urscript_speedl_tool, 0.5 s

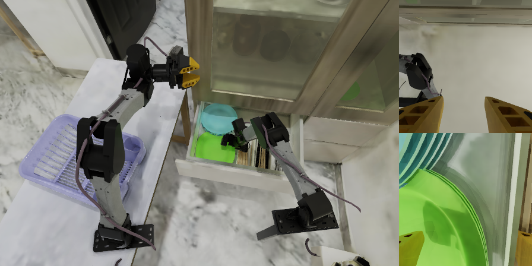R 155 1200 562, -24 95 22, 94 28 -20, 89. L -26 569 527, 100 0 1, 0 -100 3, 42. Camera 860, -2 88 47, 100 2 0

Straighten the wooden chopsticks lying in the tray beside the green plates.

speedl(in_tool([0.002, 0.003, 0.000, -0.01, 0.00, 0.00]), a=5) # right
rq_move(12) # right
speedl(in_tool([0.000, 0.000, 0.000, 0.00, 0.00, 0.00]), a=5) # left
rq_move(140) # left
